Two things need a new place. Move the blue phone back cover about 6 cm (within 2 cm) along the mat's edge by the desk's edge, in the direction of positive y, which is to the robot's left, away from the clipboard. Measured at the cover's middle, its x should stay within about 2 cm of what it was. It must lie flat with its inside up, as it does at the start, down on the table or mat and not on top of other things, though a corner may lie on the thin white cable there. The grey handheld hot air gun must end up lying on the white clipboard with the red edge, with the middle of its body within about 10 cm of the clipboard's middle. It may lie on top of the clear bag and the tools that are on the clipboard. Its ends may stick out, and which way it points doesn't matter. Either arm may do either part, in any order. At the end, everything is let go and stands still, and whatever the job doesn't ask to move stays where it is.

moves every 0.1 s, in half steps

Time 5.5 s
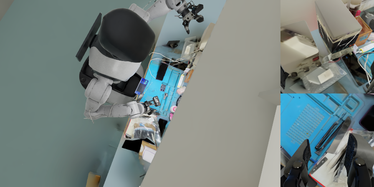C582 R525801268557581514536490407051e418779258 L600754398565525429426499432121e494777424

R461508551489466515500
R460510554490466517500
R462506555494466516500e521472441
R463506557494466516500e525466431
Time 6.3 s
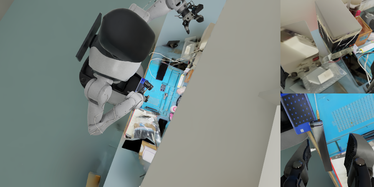C582 R509805291527593526575496434051e429766234 L600754398565525429426499432121e494777424

R480504524490478508500
R490502513495488504500
R492500512497492503500
R489502515498490505500e531480481
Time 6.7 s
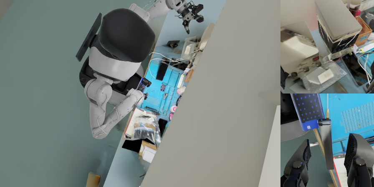C582 R506806295521595525581498442051e435762229 L600754398565525429426499432121e494777424

R489502515498488505500
R495502509497492503500
R494502511497494503500e525486487
R495502513497492503500e527484487
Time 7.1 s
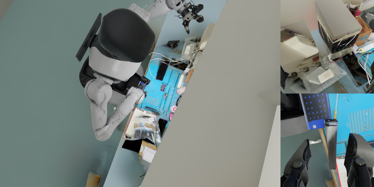C582 R504806297516596525585500447051e441760227 L600754398565525429426499432121e494777424

R494500511498492501500
R496500510499494503500
R497500508
Re510490494
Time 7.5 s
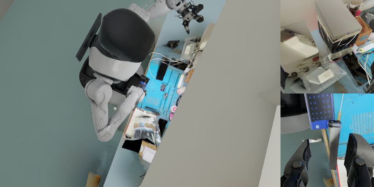C582 R503806299514596525587501450051e444759226 L600754398565525429426499432121e494777424

Re504490494
hold
hold
hold
R494522481493502503500
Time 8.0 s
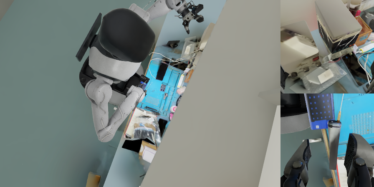C582 R503807298514596524587500450051e444758225 L600754398565525429426499432121e494777424

R486542462486502508500
R478556453481502512500
R480558452479502513500e510480487
R484548457483502511500e516478487
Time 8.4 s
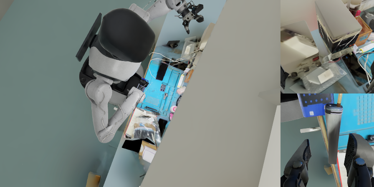C582 R499817290506599512586501449051e444756224 L600754398565525429426499432121e494777424

R489546459482502510500
R488548462484504509500
R488544470486502508500
R490528482492500506500e520486491
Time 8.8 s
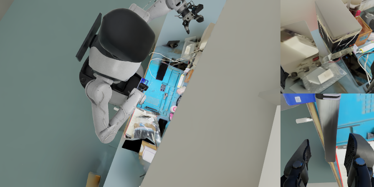C582 R497826283501600502585500447051e446755223 L600754398565525429426499432121e494777424

R497526493e520482491
R504526494
R500526494
R499520498
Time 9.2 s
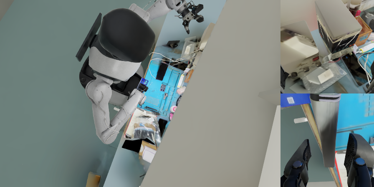C582 R497831281501600501585500447051e448753222 L600754398565525429426499432121e494777424

R496514502e515486494
R497512503e520482491
R503510497
R504514498
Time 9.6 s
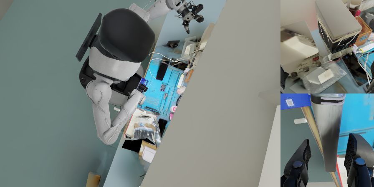C582 R497833281500600501585500447051e450751221 L600754398565525429426499432121e494777424

R503514501
R499512503
R497508503e514490496
R499504503e513488495
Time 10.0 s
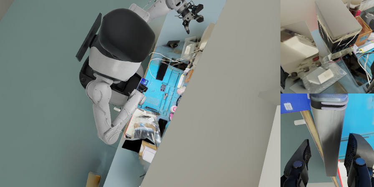C582 R496835282500600501585501447051e451751221 L600754398565525429426499432121e494777424

R504498498
hold
hold
hold
R501500502500500500492
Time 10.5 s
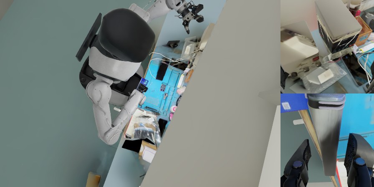C582 R497835282500600501585500447049e452750221 L600754398565525429426499432121e494777424

R500500500500500500492
R500500500500500500484
R500500500500500500484
R500500500500500500484
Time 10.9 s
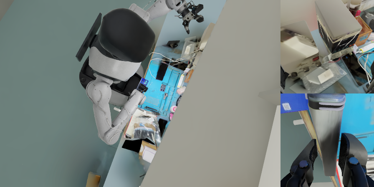C582 R497835282500600501585500447031e452750221 L600754398565525429426499432121e494777424

R500500500500500500484
R500500500500500500484
R500500500500500500492
R500500500500500500492
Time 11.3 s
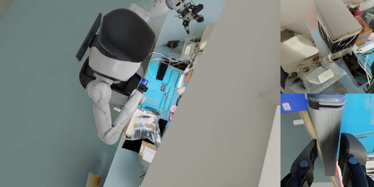C582 R497835282500600501585500447031e452750221 L600754398565525429426499432121e494777424

R499476498500500500492
R500454494
R508434468
R514426444499498498490
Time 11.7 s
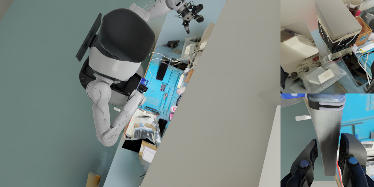C582 R496826279499600502585502448031e450746219 L600754398565525429426499432121e494777424

R517452426498496496490e467436473
R517482421e465446480
R513496417496498500490
R509498444
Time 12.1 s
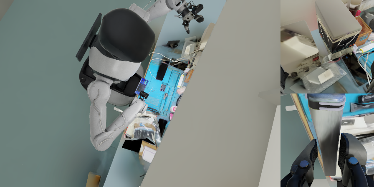C582 R499822265500600501587500451031e443736215 L600754398565525429426499432121e494777424

R508498447499498498490
R510498437
R513500417497498499490
R509498444
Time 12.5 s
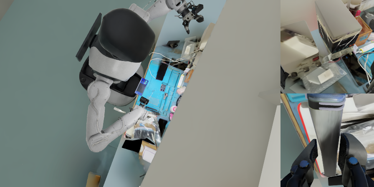C582 R500822254500600501589500454031e438733214 L600754398565525429426499432121e494777424

R510498446
R512498436500496500490
R514498418
R510498446
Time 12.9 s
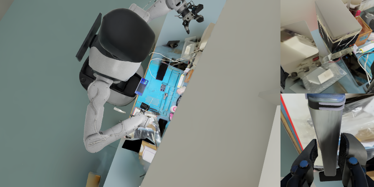C582 R502822242500600501590501456030e435731214 L600754398565525429426499432121e494777424

R510500446497498499490
R510500437499494498490
R510500426
R508498447498500501490
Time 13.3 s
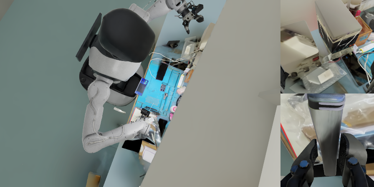C582 R503822232500600501591500458030e433729214 L600754398565525429426499432121e494777424

R506512467
R507524480
R502528484500498500490
R499524487
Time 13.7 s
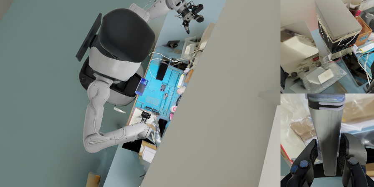C582 R505826227500600501591500459030e434730214 L600754398565525429426499432121e494777424

R499516492
R498514496
R499516498
R499518498
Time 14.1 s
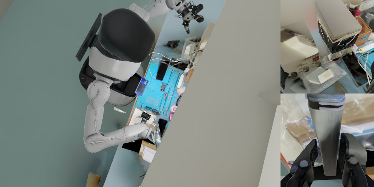C582 R505829225500600501591500459030e435731214 L600754398565525429426499432121e494777424

R499518498
R499514498e510494498
R500508500e507492497
R503500497
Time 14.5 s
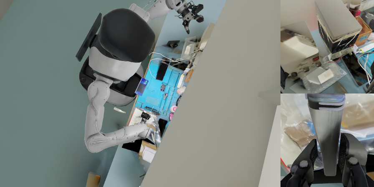C582 R504831226500600501591501459030e436731214 L600754398565525429426499432121e494777424

hold
hold
hold
R502500499500500500514
R500500500500500500514
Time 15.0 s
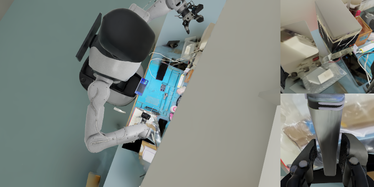C582 R505831225500600501591500459037e436731214 L600754398565525429426499432121e494777424

R500500500500500500511
hold
hold
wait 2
R500466500
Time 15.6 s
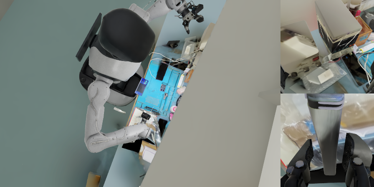C582 R504830226499600501591501459044e436730214 L600754398565525429426499432121e494777424

R500430500
R506416524
R504420550500500496500
R503456570503498497500
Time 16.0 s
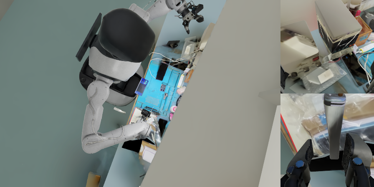C582 R505816233500600502591500459044e433727214 L600754398565525429426499432121e494777424

R503488568503500497500
R499504574
R496506552
R496506554504496500500
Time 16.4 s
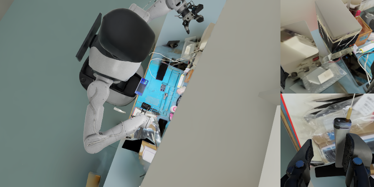C582 R505816244502600503591499458044e436728214 L600754398565525429426499432121e494777424

R498508562
R496508578504498500500
R496506554
R496506552
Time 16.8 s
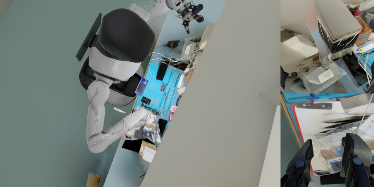C582 R505817256503600505591500458044e440730214 L600754398565525429426499432121e494777424

R496508562502500499500
R495508582
R496506552
R496506554504496500500
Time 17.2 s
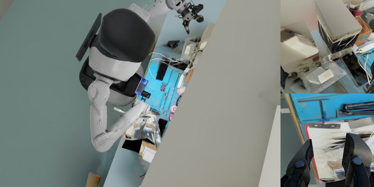C582 R505818268504600506591499458044e447733214 L600754398565525429426499432121e494777424

R496508562
R494510578504498500500
R496506554
R496506552
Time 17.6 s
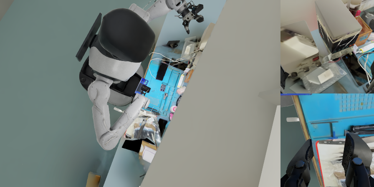C582 R505819279504600508591500458044e454737216 L600754398565525429426499432121e494777424

R496506562502500499500e553510513
R495508580e562514519
R497504551
R500504552504496498500
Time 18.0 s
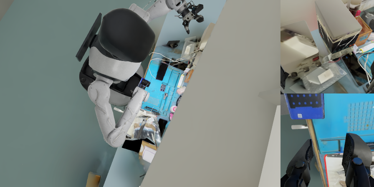C582 R505820291505599510591499458044e464740219 L600754398565525429426499432121e494777424

R498506564
R495508571e563514530
R496506552503496501500e551500522
R500504541
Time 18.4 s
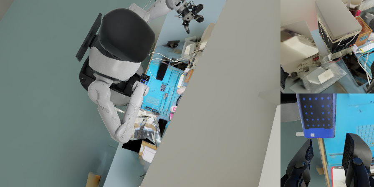C582 R505821302505599512591500458044e473742224 L600754398565525429426499432121e494777424

R500504537502500499500
R497504538
R495504530e535492516
R497504525e534484514
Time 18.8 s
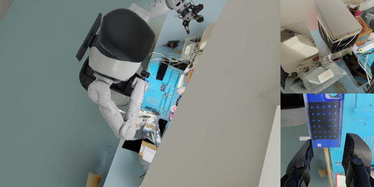C582 R505822309506599513591500458044e478743228 L600754398565525429426499432121e494777424

R502502516
R502502514
R500502515
R497502514502500499500e521486509
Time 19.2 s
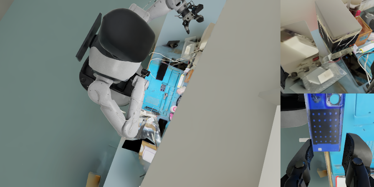C582 R505822312506599513591500458044e482742230 L600754398565525429426499432121e494777424

R496502517e524482510
R500500506
hold
hold
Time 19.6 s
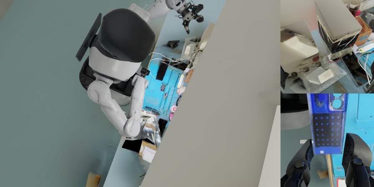C582 R505822313507599514591500458044e485741231 L600754398565525429426499432121e494777424

hold
hold
R497524497490500506539
R496542495482500510539
R495546498482498510526
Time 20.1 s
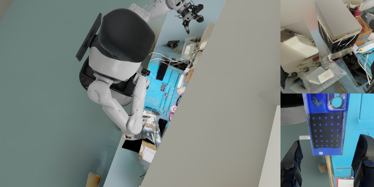C582 R505827312503600506591500458078e489742235 L600754398565525429426499432121e494777424

R496528500489498505507e535492533
R496522502494500502500e529486523
R502522499
R501522497496500502500
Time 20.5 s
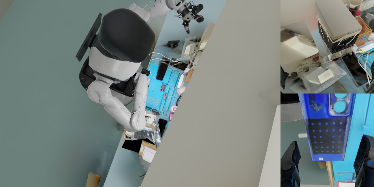C582 R505832312501600502591500458082e493741239 L600754398565525429426499432121e494777424

R497518499
R498512501
R496514502e512490508
R498514501e513490510
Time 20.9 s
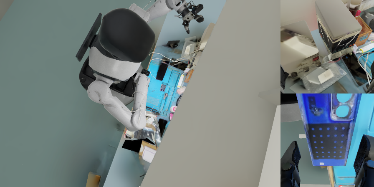C582 R504835313500600502591501458082e494741240 L600754398565525429426499432121e494777424

R501514497
R502512499
R498508501
R498504501
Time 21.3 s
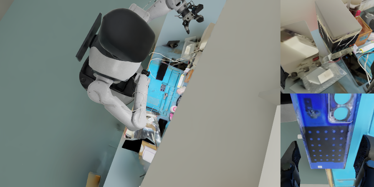C582 R504837312500600501591500458082e495741241 L600754398565525429426499432121e494777424

hold
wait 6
R500500500500500500494
R500500500500500500494
R500500500500500500488
